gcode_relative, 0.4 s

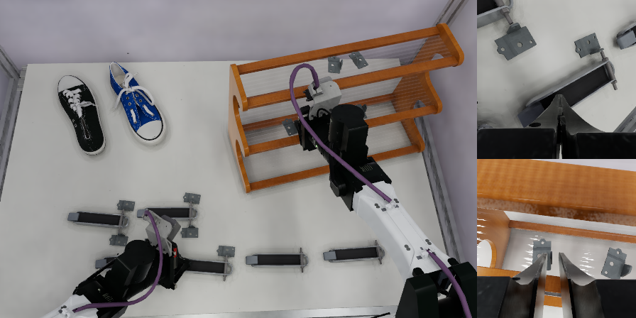R 464 -188 198, 87 30 -40, 33 -94 1, 16. L 192 77 34, 50 -65 -58, -50 -76 42, 0. Camera 7 2 1003, 41 -5 -91, -4 -100 4

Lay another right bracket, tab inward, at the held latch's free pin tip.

T1 G91 G1 X-0.2 Y0.4 Z-0.6 A0.0 B0.0 C0.0 S16.9
T2 G91 G1 X-0.6 Y-0.6 Z0.0
